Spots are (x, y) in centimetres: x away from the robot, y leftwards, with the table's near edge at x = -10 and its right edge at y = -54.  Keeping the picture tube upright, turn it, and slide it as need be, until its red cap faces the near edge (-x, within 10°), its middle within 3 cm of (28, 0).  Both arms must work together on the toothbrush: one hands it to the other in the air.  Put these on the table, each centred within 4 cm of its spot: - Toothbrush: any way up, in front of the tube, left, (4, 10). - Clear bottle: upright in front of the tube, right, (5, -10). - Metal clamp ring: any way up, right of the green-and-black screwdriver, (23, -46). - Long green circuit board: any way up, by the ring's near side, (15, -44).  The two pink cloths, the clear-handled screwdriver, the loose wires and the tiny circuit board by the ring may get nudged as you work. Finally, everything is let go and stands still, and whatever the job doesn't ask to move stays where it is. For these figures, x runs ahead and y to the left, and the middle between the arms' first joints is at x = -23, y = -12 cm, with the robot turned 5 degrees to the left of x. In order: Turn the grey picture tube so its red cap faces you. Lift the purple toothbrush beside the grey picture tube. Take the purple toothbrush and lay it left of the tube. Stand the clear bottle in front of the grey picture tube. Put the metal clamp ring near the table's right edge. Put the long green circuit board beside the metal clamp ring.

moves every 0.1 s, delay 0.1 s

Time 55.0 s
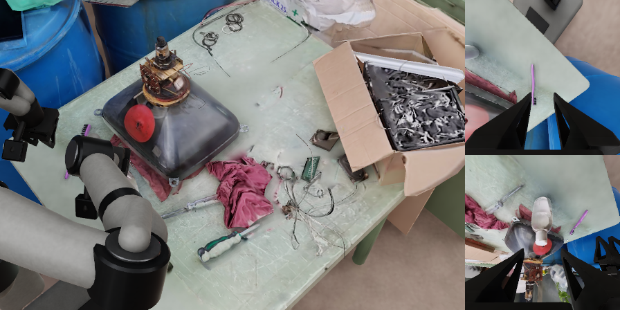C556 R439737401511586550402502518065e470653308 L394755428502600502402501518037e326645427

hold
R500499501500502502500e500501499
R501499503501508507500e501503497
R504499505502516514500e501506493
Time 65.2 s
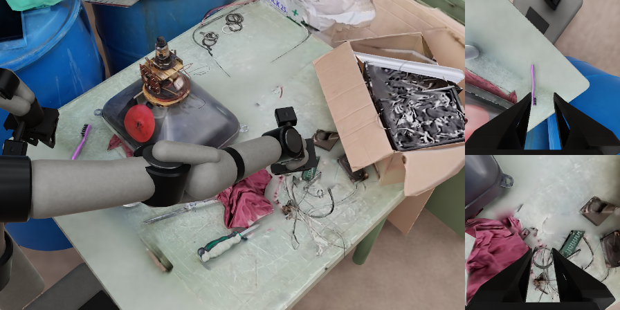C556 R533768423492591541598501518036e473678357 L394755428502600502402501518037e326645427

R499498503
R500498503
R501498502
R500498502
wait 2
R501500497e502499496
R506502486500502499490e506499487
R511506470500503499490e511498473
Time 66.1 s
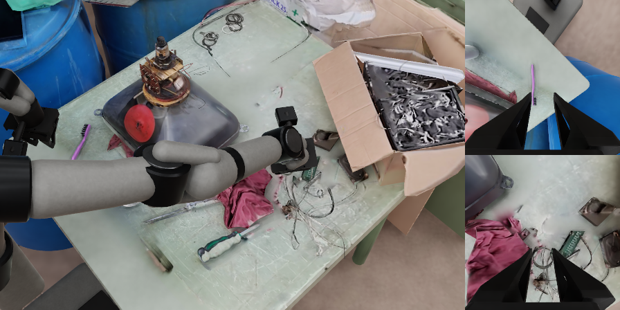C556 R533767423492590542598501517036e473678355 L394755428502600502402501518037e326645427

R517509451499506498490e515496460
R519510436499508498490e515494449
R512512427499508500490e512493442
R504511422499509501490e508490438
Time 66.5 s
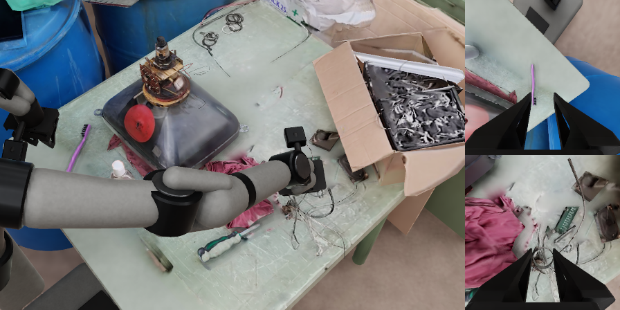C556 R537769406497590543599498511036e478675340 L394755428502600502402501518037e326645427

R498507422499510501490e502487437
R491504426499510501490e496485441
R486502433500510501490e492484447
R484501444500509501490e489485456
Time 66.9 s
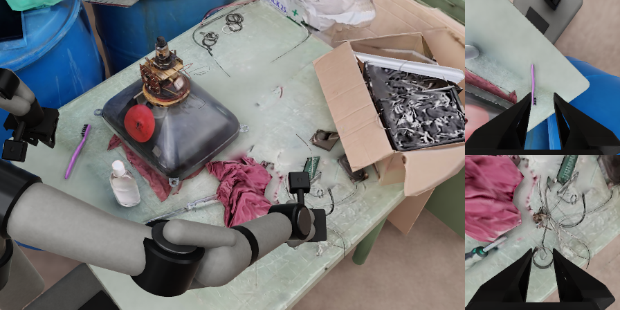C556 R535770379501591542600499500036e478671318 L394755428502600502402501518037e326645427

R485500458500507501490e490488467
R490499475500504501490e493493480
R494500490e497497492
R496502498
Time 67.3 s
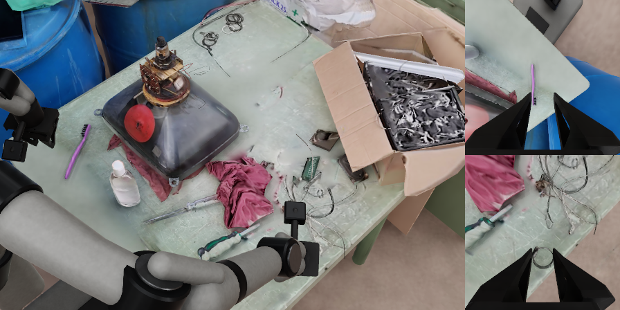C556 R531770364504591541600499491036e475666306 L394755428502600502402501518037e326645427

R498501501
R497502501
R497502501
R498501501
hold
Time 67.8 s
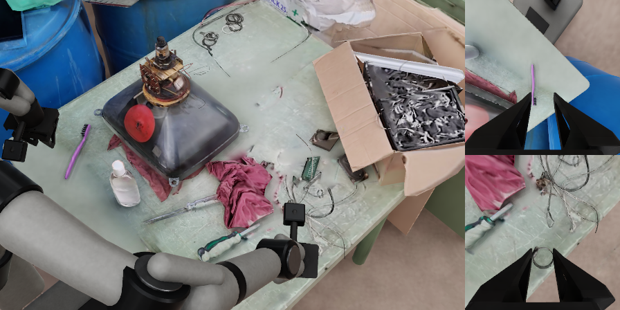C556 R531770363504591541600500491036e475666306 L394755428502600502402501518037e326645427

R499504501
R499509501
R499512501
R500512500
R502511498
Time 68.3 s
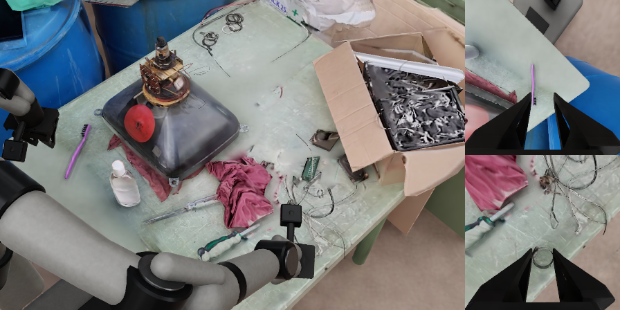C556 R529773364503591542600501492036e475668306 L394755428502600502402501518037e326645427

R503511499
R503510500
R503509501
R503505500501500499519
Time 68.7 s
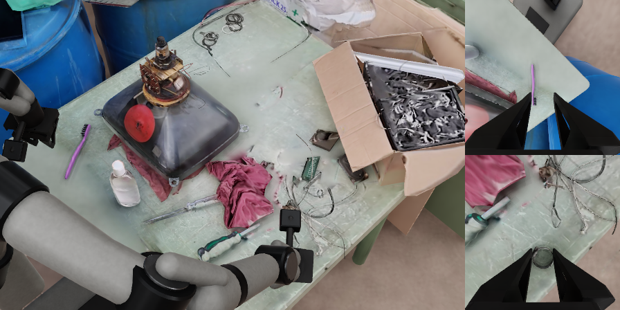C556 R529777363503591541600501491036e476670307 L394755428502600502402501518037e326645427

R503502499501500499519
R501502498500500500518
R502501498499500500505
R503500498
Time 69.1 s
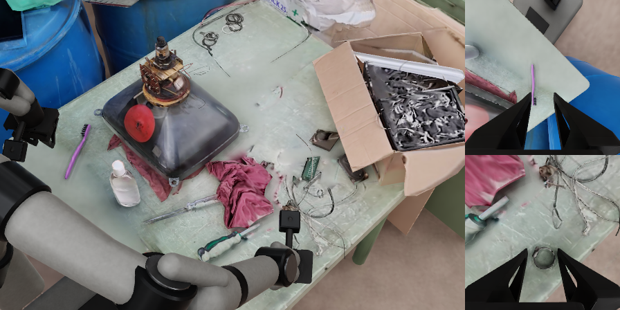C556 R529779364503591542600501491053e476671308 L394755428502600502402501518037e326645427

R503499499
R502499500
R501494499
R501489499
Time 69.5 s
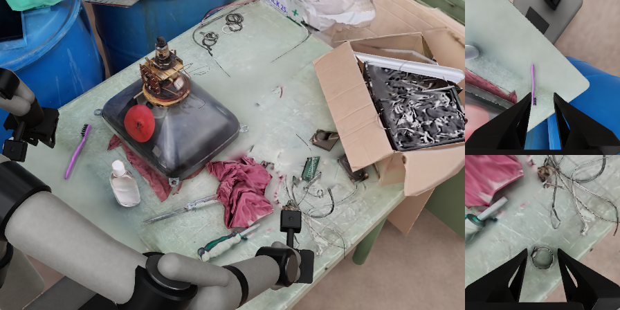C556 R530779364503590542600501491053e476671308 L394755428502600502402501518037e326645427

R500486499
R500484500
R499486498
R498487497
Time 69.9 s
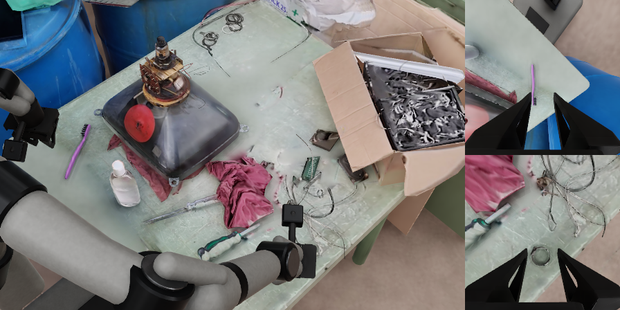C556 R531774365504590543600500491053e476669307 L394755428502600502402501518037e326645427

R498492498
R498497498
R496501498
R496501498
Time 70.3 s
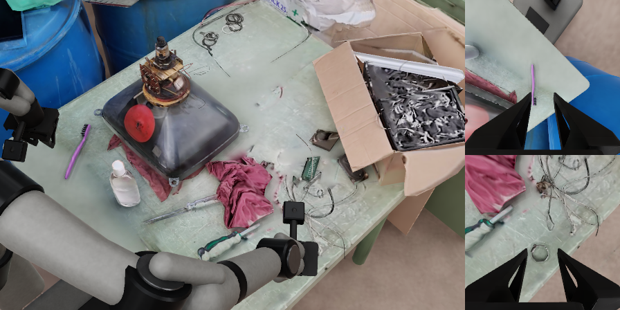C556 R531771364504590543600499492053e475667306 L394755428502600502402501518037e326645427

R497501498
R497501499
R498500499
hold
hold
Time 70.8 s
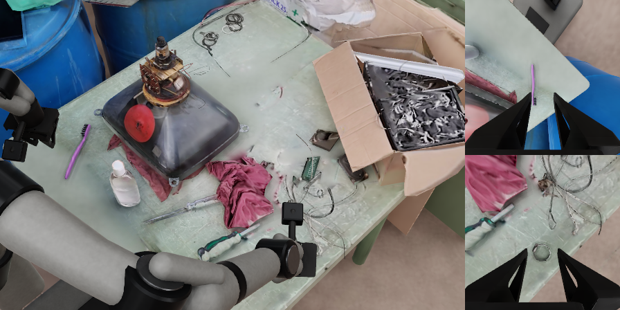C556 R530771364503591542600500492053e475667306 L394755428502600502402501518037e326645427

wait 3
R501500503e501501501
R503499512500498500500e503505505
R506499523499496500500e506509511
R511497536498494499500e509515517
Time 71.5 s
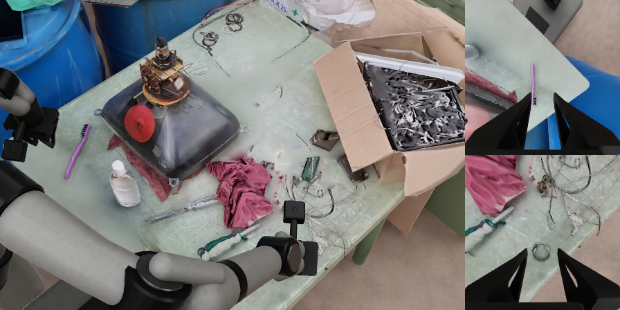C556 R531770366503591542600501492053e476667307 L394755428502600502402501518037e326645427

R511499542497494499500e511520522
R512500543498495500500e511523524
R512500543498497501500e510526526
R512500541498500502500e508529527
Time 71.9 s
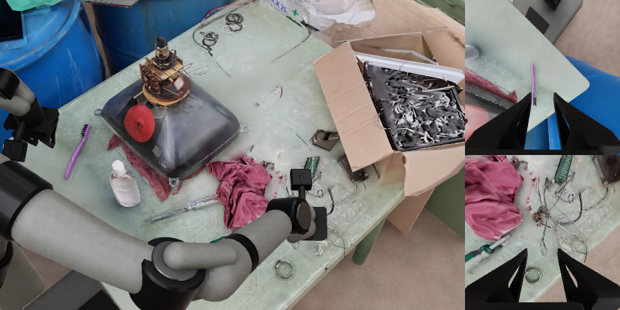C556 R536767381501591541600500498053e479673314 L394755428502600502402501518037e326645427

R510500537499503504500e506530527
R508503530499506506500e504531526
R507507522499509507500e502530524
R504510516500510508500e500528521
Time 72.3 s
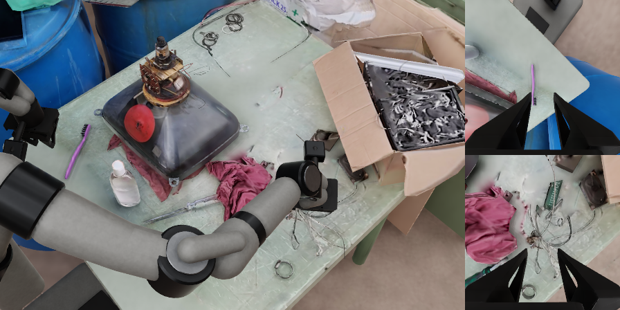C556 R542763396498592540600504494053e482683324 L394755428502600502402501518037e326645427

R500512510500510509500e498525518
R499512505500509508500e498522514
R499511502500507507500e498517510
R499510500500505504500e498511506
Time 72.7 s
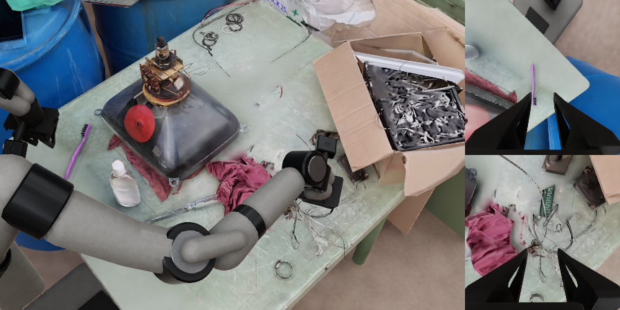C556 R544765401494591542596516479053e482693331 L394755428502600502402501518037e326645427

R499508498500502502500e499505502
R500505498
R502502498
R502502499
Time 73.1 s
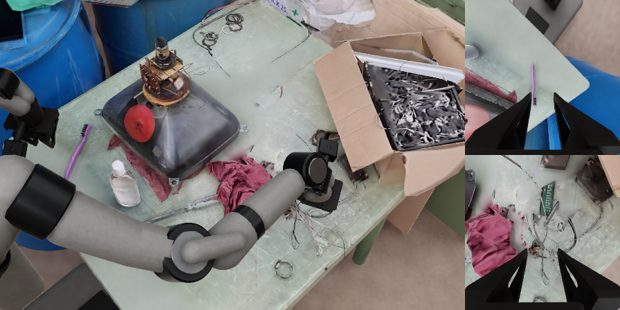C556 R543767401492590542595519477053e481695332 L394755428502600502402501518037e326645427

R501502499
hold
R502502507501500498500e499504504
R505502524504500494500e496513512
